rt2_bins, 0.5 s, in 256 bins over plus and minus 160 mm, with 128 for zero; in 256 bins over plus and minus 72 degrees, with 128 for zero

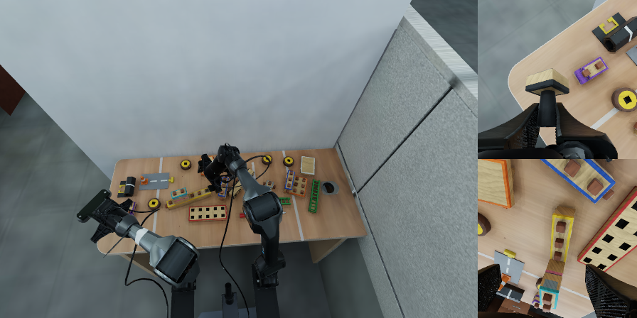R 331 76 126, 4 45 -89, -90 -37 -23, 84. L 154 386 164, 22 33 -92, 83 -55 0, 17. Camera -173 -37 1026, 56 -3 -83, -4 -100 0

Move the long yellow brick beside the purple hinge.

0 130 124 87 126 145 129 36 128 128 128 128 128 128 255
